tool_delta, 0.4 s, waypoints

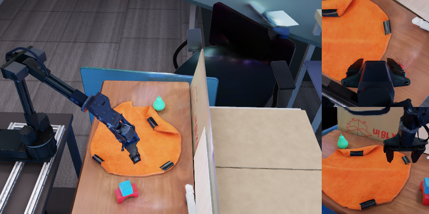R -79 745 578, 22 96 14, 48 2 -88, 51. Camera 838, 0 70 71, 100 0 0

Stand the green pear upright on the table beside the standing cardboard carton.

R605367530507521478501
